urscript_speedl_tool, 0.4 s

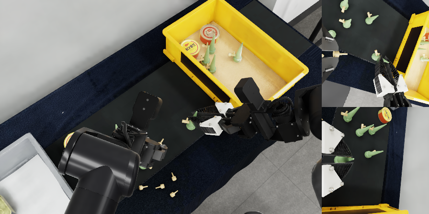R 102 991 469, -63 69 37, 58 10 81, 14. L -7 880 336, 31 87 39, 88 -10 -46, 12. Camera 1117, 0 89 45, 100 0 0

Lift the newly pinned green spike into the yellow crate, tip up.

speedl(in_tool([0.034, -0.149, -0.076, 0.88, 0.37, -0.67]), a=5) # right
rq_move(255) # right
speedl(in_tool([-0.042, 0.021, -0.010, -0.11, -0.20, -0.09]), a=5) # left
rq_move(255) # left
